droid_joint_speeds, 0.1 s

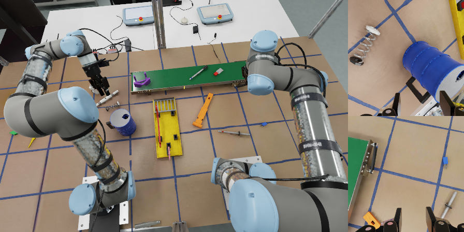R joints 73 -109 113 -105 -101 59, 406 -413 304, 7 -24 -97, -97 -26 -1, 35. L joints -79 -119 -74 -113 87 47, 527 328 193, -57 -21 -79, -41 -76 50, 54. Camera -36 -11 1019, 42 -3 -91, -11 -99 -2

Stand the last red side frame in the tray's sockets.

[0.00, 0.00, 0.00, 0.00, 0.00, 0.00, 0.61, 0.68, 0.28, -0.37, 0.51, -0.57, 0.45, 0.38]
